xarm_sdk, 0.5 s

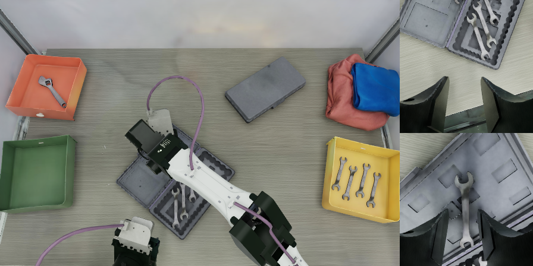R 384 96 26, 43 9 -90, 22 -98 1, 38. L 159 121 128, 77 -23 -59, -28 -96 2, 44. Camera 135 -7 863, 37 1 -93, 1 -100 0
right.set_servo_cartesian([383.7, 95.5, 26.0, 179.6, -26.2, 13.0])
right.set_gripper_position(347)
left.set_servo_cartesian([158.9, 121.4, 128.4, 178.4, -53.8, -14.8])
left.set_gripper_position(398)

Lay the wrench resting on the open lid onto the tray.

right.set_servo_cartesian([383.2, 95.5, 30.7, 180.0, -26.7, 12.8])
right.set_gripper_position(50)
left.set_servo_cartesian([159.1, 121.7, 128.6, 178.5, -53.9, -14.8])
left.set_gripper_position(401)
